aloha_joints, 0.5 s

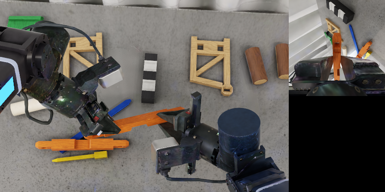R joints 20 109 36 42 -31 -75, 369 -28 153, 52 72 -46, -66 -1 -75, 16. L joints -11 124 89 -63 41 40, 347 66 181, -21 -65 -73, 69 43 -58, 22. Camera 163 2 834, 35 1 -94, 2 -100 0
[-0.192, 2.159, 1.554, -1.093, 0.723, 0.706, 0.26, 0.349, 1.902, 0.626, 0.735, -0.540, -1.311, 0.19]

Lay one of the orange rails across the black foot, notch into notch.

[-0.192, 2.155, 1.550, -1.084, 0.721, 0.706, 0.00, 0.349, 1.904, 0.624, 0.742, -0.541, -1.311, 0.40]
